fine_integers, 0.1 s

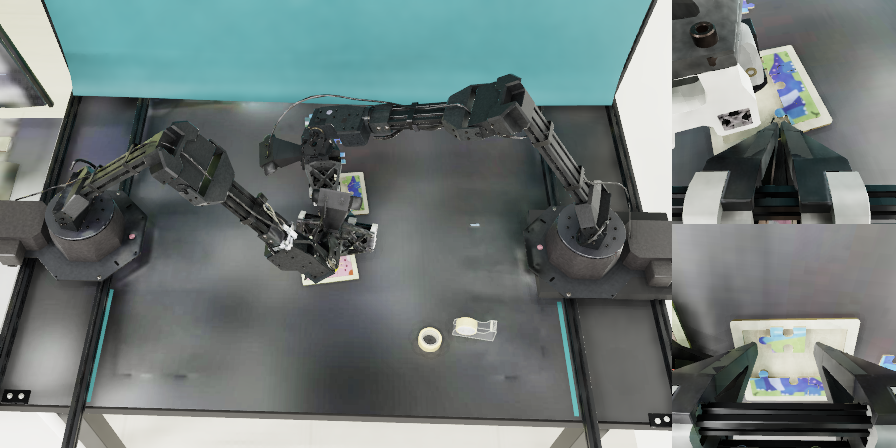R 128 24 24, -1 -2 -100, 99 11 -1, 45. L 86 -17 16, 89 -19 -42, -19 -98 3, 0. Camera -773 -23 1254, 56 1 -83, 3 -100 0
12825,2371,2423,20938,23293,-319,4526,8582,-1749,1559,25371,-2229,16129,0

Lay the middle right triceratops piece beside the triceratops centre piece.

12506,2245,1519,20770,23430,-337,4546,8369,-997,405,25768,-2397,16015,0
